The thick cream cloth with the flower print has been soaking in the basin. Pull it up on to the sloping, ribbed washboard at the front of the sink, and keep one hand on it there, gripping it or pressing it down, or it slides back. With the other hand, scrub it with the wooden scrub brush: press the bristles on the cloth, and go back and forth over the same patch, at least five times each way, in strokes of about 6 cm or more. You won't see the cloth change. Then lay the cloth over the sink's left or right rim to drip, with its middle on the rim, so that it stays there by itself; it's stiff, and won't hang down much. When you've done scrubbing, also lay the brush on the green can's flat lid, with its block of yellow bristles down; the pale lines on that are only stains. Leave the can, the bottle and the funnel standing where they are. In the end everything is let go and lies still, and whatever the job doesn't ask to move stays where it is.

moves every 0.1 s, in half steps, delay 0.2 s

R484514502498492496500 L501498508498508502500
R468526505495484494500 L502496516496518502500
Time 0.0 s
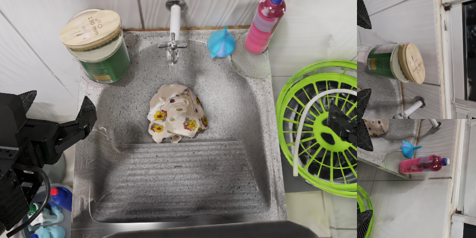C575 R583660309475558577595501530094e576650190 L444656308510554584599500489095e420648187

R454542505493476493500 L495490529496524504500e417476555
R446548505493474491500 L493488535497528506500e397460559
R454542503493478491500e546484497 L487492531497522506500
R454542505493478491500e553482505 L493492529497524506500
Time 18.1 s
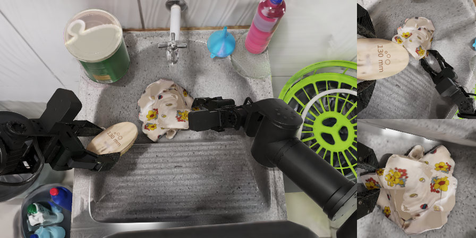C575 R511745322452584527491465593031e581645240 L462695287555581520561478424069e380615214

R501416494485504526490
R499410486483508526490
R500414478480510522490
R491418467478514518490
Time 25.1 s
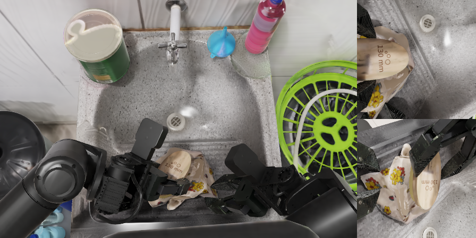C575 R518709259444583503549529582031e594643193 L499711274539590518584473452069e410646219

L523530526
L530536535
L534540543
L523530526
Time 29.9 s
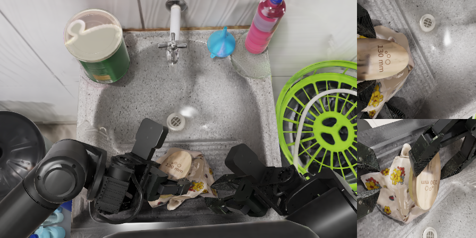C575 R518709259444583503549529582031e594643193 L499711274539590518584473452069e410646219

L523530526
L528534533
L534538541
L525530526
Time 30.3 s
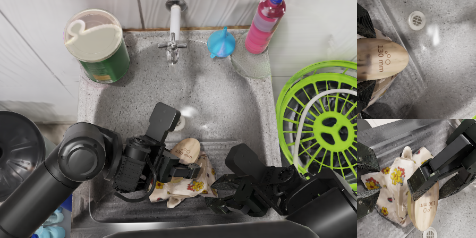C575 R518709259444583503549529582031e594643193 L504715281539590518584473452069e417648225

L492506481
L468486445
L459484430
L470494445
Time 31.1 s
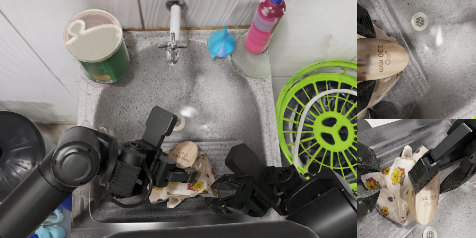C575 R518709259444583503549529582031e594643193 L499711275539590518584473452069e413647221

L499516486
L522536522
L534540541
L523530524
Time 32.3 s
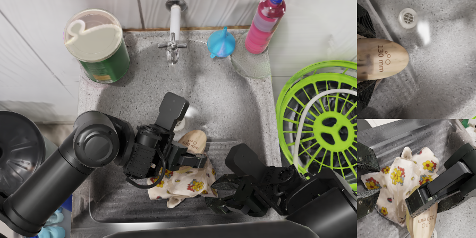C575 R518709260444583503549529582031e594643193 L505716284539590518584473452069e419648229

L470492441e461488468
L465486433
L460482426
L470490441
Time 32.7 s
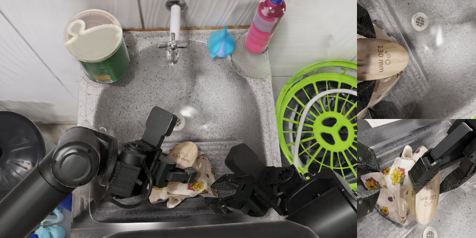C575 R518709259444583503549529582031e594643193 L499711275539590518584473452069e412646222

L499516486
L522534522
L532540541
L523532526
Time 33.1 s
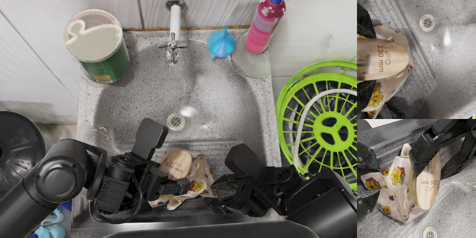C575 R518709259444583503549529582031e594643193 L499711274539590518584473452069e410645220

L523530526
L528534533
L534538541
L525532526
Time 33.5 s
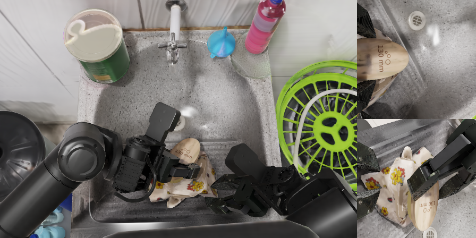C575 R518709260444583503549529582031e594643193 L505716283539590518584473452069e417648227

L492506481
L468486445
L461484432
L470494443
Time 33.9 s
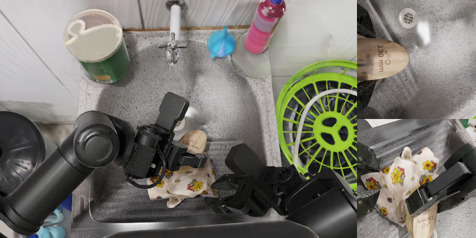C575 R518709260444583503549529582031e594643193 L505716284539590518584473452069e419648229

L475496448
L477494450
L477496452
L482500460
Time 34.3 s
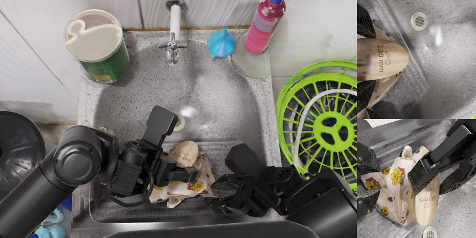C575 R518709259444583503549529582031e594643193 L500712276539590518584474452069e413647223

L484502463
L487504467
L487506469
L487506469
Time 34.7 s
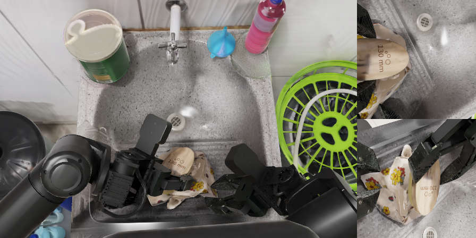C575 R518709259444583503549529582031e594643193 L498711273539590518584473452069e410646220

L487506469
L487508469
L489510473
L492510477
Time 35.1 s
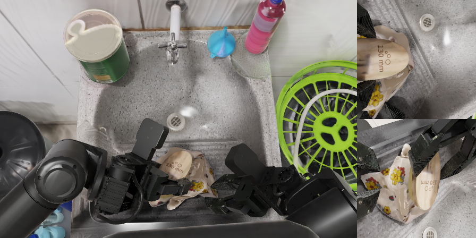C575 R518709259444583503549529582031e594643193 L497709271539590518584473452069e408645218

L492512481
L494512481
L494512482
L500500500500500500490
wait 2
L500504496
L500504496
L497504494
L497504494
L499502494
L500502496
L500502496
L498504496
L498504496
L500502496
L495484507
L491466515
L487448533
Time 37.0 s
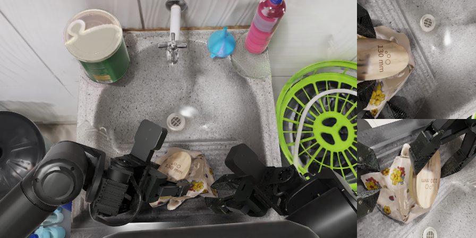C575 R518709259444583503549529582031e594643193 L496708270539590517584473452069e407644218

L481436548
L481444548
R507492509502496498490 L477446549510498501490
R516482520504492498490 L473442549516496502490
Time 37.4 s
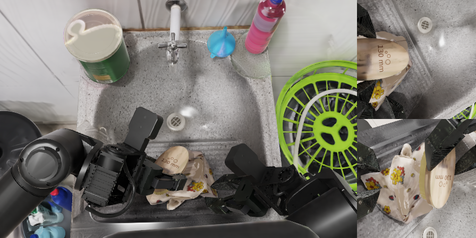C575 R518709259444583503549529582031e595643194 L494698274539590516583472452069e405642223

R521476530506492497490 L471436551518496502490
R533460551510486497490 L466424558522496502490
R545446568514480495490 L455412571526496501490
R552446575516480494490 L458418565524496502490
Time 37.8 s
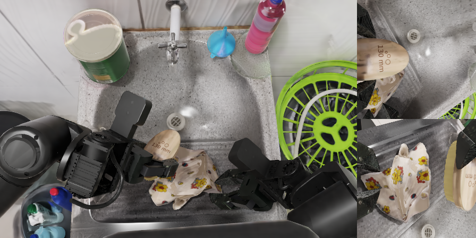C575 R521705263445584501543528586031e599642200 L488687283537589526585479451069e401638226

R545454564514482495490 L463430556522496502490
R542462556512484495490 L469438547518496502490
R528476537508492497490e516488520 L479456534512498501490
R532482537508492497490e514488515 L480456536514498501490
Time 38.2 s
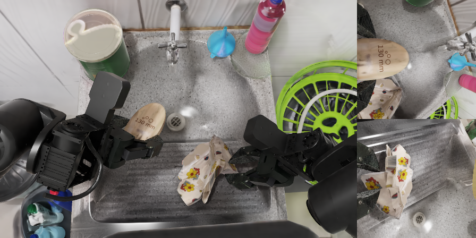C575 R530696275448585501532519593031e607637210 L480674293535585539586487450069e396633228

R536482541508488497490 L474446541516498500490
R549478551510488495490 L467436548518496502490
R534484537508492495490 L479456532514496501490
R538490534506492497490 L478460536514498501490
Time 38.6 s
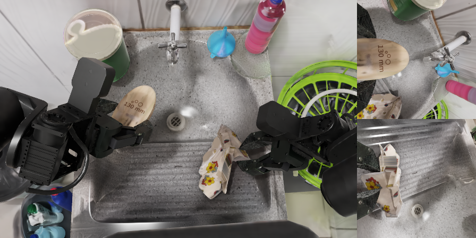C575 R537692282449586501525514596031e611634214 L475665299534582546586492450069e393630230

R544492540506490497490 L472456545516498502490e482476506
R559492550508490495490 L462448558521496504490e481472508
R537492532506494497490 L478462540514496501490
R539496532506494497490 L478474544508498499490
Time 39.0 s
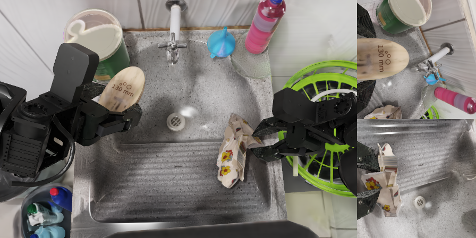C575 R545691289450587501518509598031e615630216 L470658307532577555587498451069e391626231

R546498536506490497490 L472478557
R561500546508490495490 L461474574506496499490
R539498532506494497490 L477478551e490472519
R539502530504494498490 L481488548e490472519
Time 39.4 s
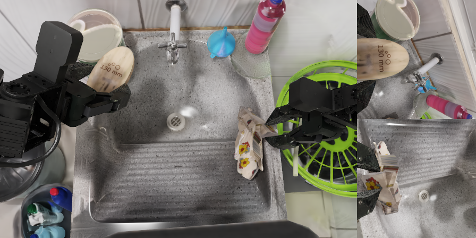C575 R553690296452588501512505599031e618626218 L465655316532576557587500451069e389623234

R545504532506490497490 L472498561
R558508540508490495490 L465498574
R539504526504494498490 L481492548
R532510521 L483494548e494474521
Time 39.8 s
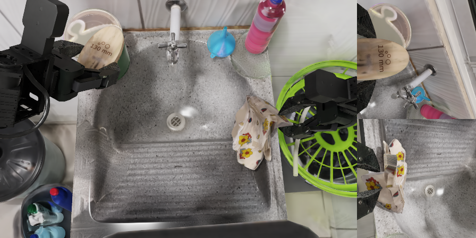C575 R561692302453588502505501600031e619624220 L460655327532575558588500452069e389620238

R530518515 L480500556e492470523
R534520515 L470500559
R527516511 L481496548
R515510509 L491494529
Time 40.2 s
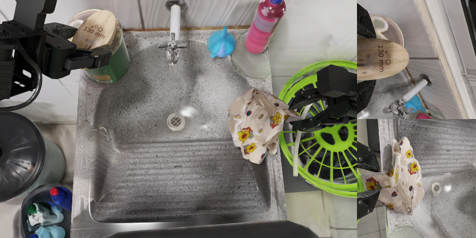C575 R568695304453588501504501600031e620623222 L456657336532575558588500452069e389617241

R515512507 L494498523
R515514509 L494504523e495482509
R519516508 L494506523e493482509
R513512507 L492502519
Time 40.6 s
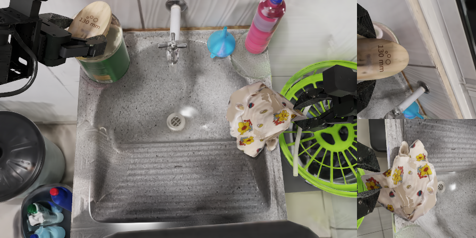C575 R571697305454589501505501600031e620623222 L454658341532575558588499452069e389616243

R511510507 L494500517
R509508507 L496498517
R511508507 L498498516
R509508505 L498496516
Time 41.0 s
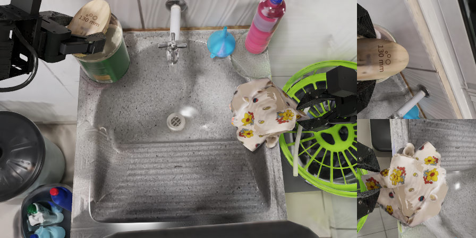C575 R573700306453588501505501600031e619624222 L453661343532575558588500452069e389615244

R509508505 L497496514
R507506505 L499494512
R504502504 L501492510
L503490508
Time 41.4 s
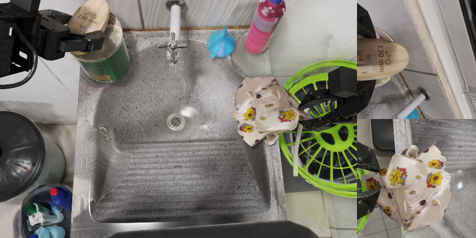C575 R575701306453588501505501600031e619624223 L452662345532575558588500452069e389615244

L503490508
L503490506
L503490506
L500492504
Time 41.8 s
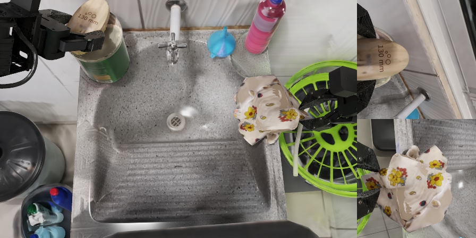C575 R575701307453588501505501600031e619624223 L452662345532575558588500452069e389615244

L500494504
L500496502
hold
hold
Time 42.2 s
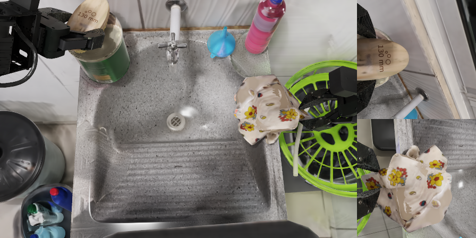C575 R575701307453588502505501600031e619624223 L452661346532575558588500452069e389615244

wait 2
R504506502 L500514500504500500490
R510512501 L500526500506500497490
R508510501 L499534492
R504504500 L499528490
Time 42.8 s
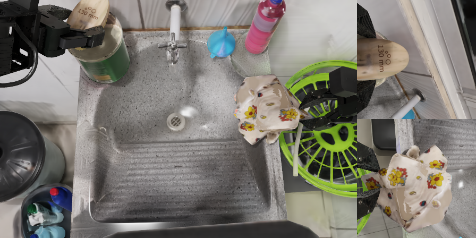C575 R576702307453588502505500600031e619624223 L452662347533572561588501452069e389615243

R500502500500500500514 L499514494500502500526
R500502498500502500507 L498508496500502500526
R500502498500502500505 L498506496498500500523
L500508496498500500514
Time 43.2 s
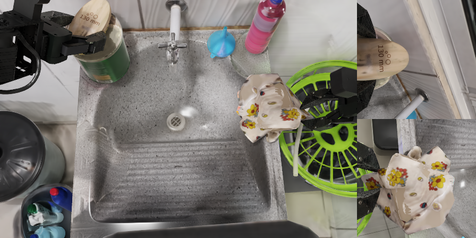C575 R576702307454589502505500600034e619624223 L452664346533572561588500452075e388616241

L500506498498500500505
L500506498
L500504498
hold
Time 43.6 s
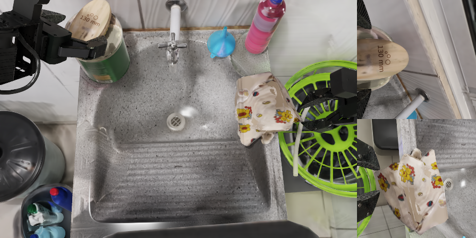C575 R576703307454589502505500600037e619624223 L452665346533572561588500452095e388616241

hold
R500500500500500500507 L497480492
R500500500500500500507 L495458486
R500500500500500500516 L484438480
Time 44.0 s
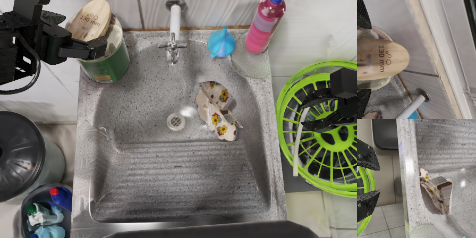C575 R576703307454589502505500600038e619624223 L452665344534573559587499452095e387615240

R500500500500500500513 L479434468
R500500500500500500509 L477444468
R500500500500500500515 L474460458
R500500500500500500513 L470466447
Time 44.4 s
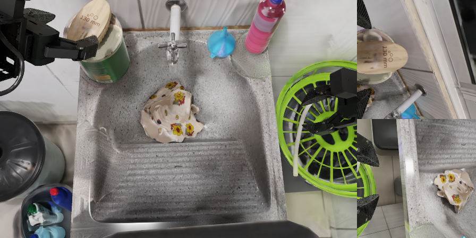C575 R576703307454589502505500600052e619624223 L450654340534572560588499452095e384611238

R500500500500500500509 L470472445
R500500500500500500517 L481486470e483484468
R500500500500500500514 L493498489e497502490
R500500500500500500511 L500502498
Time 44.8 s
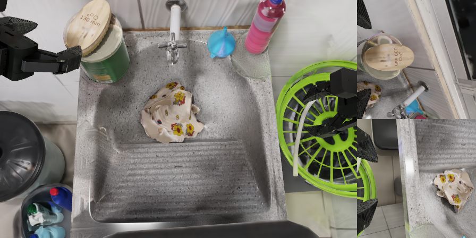C575 R576703307454589502505500600067e619624223 L444647330533572560588500452095e378604230

R500500500500500500505
hold
hold
hold
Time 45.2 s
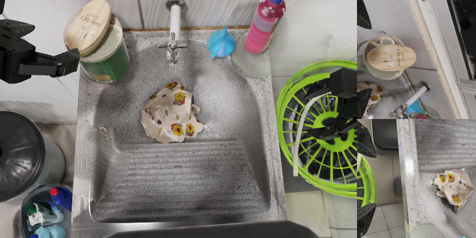C575 R576703307454589502505500600078e619624222 L444648330533573560588500452095e378604229

hold
R516486500
R530472499
R544454500500500500506
R542450496500500500505
R538454498
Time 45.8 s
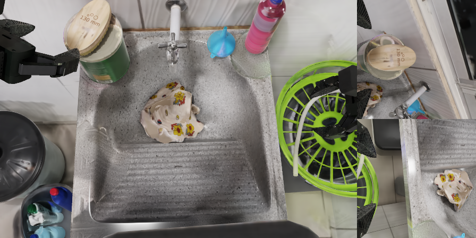C575 R580699307453588502506500600079e621622222 L444648330533573560588500452095e378604229

R522476496
R512478497500498498512
R506474497498498500511
R508470501500500500509
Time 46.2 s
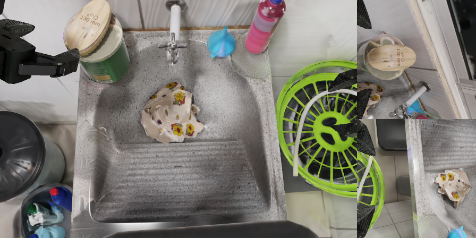C575 R585691306453588502505500600085e624616221 L444648330533572560588500452095e378604229

R508476501500500500505
R506482499
R504486498
R504486498
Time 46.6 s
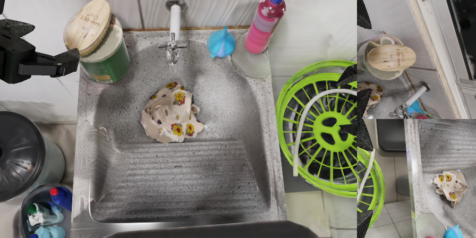C575 R587686307453588502505500600095e625614220 L444648330533572560588500452095e378604229

R504488498
R504490498
R504488498
R502492498
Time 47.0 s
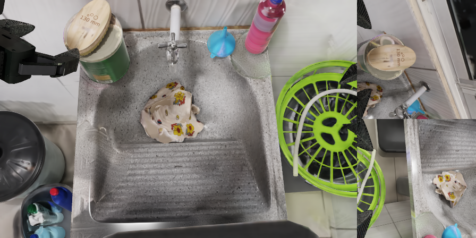C575 R587684307453588502505500600095e626613220 L444648330533572560588500452095e378604229

hold
hold
hold
hold
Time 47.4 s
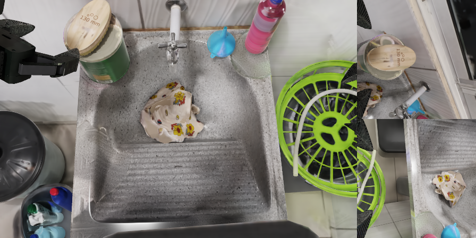C575 R587683307453588502505500600095e626613220 L444648330533572560588500452095e377603228

L508512479500504502500
L516524456501510506500
L522538439499514506500
L522540435497514506500
L521544432497514508500
L514528456499510506500
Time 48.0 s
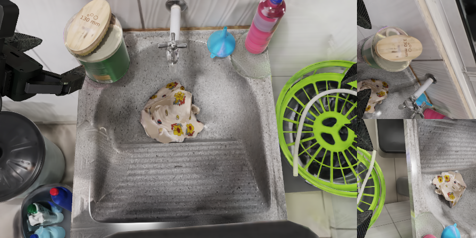C575 R587683306453588502505500600095e626613220 L448653320535573558583503445095e375600223

L518538462496512504500
L523548466499514506500
L532562455497516506500
L523540468496510502500e506526497
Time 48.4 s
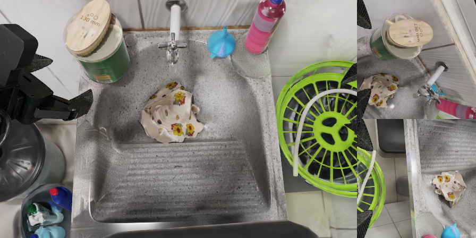C575 R587683306453588502505500600095e626613220 L451660313536575555578508438095e374599220

L524544481496510502500e515544505
L527556491499512506500
L537570486496514504500
L525542493498508502500
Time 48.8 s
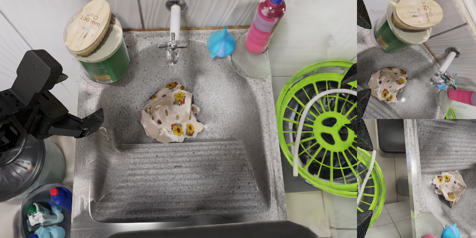C575 R587683306453588502505500600095e626613220 L456670308538577551572510431095e376605220

L522544498498508502500
L527556505498510504500
L534570501496512504500
L524544500498508502500
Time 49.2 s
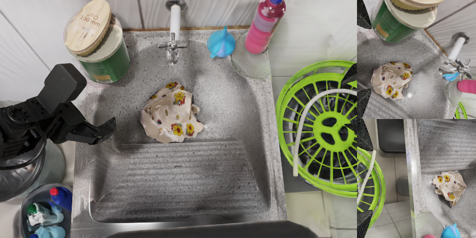C575 R587683306453588502505500600095e626613220 L461681308539579547566511426095e380613222

L520544502498508504500
L523556510499512506500
L533570505496514504500
L522544504498508502500
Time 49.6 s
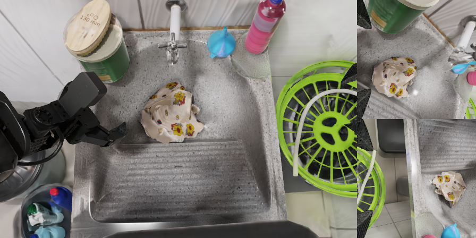C575 R587683306453588502505500600095e626613220 L465690309540580544561513422095e383619225

L519546504498508504500
L522556514501510506500
L525570512498512504500
L517546506498508502500
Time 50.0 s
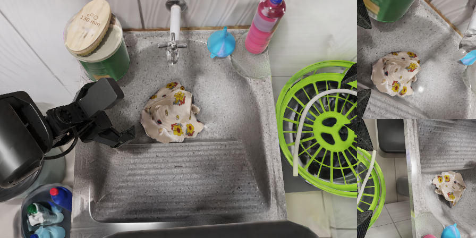C575 R587683306453588502505500600095e626613220 L469700310540582541555514418095e388624229

L511548511498508504500
L516556520498510504500
L516566520498510504500
L510546517500506504500
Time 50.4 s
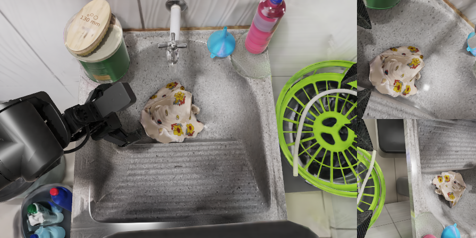C575 R587683306453588502505500600095e626613220 L472711312541583537548515414095e392628233

L507538513498506504500
L509534513498506504500
L508532515
L507526511500504502500
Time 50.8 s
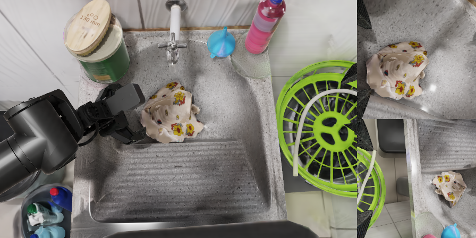C575 R587683306453588502505500600095e626613220 L475721315540585535543516411095e397631237

L505522510
L503518508500504502500
L503514508
L503512508
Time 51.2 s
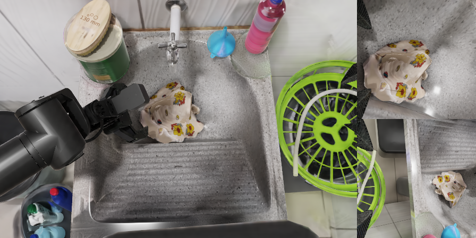C575 R587683306453588502505500600095e626613220 L476726317540585533541516410095e400632239

L505512508500502500500
L505514508
L503508508
L500504504
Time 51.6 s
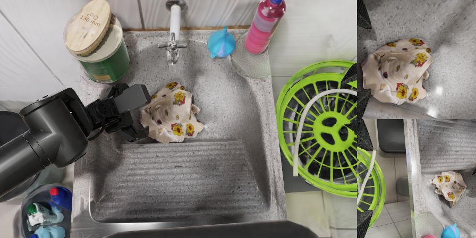C575 R587683306453588502505500600095e626613220 L476729318541585533539516409095e402633240

hold
hold
hold
L504510504498504502500
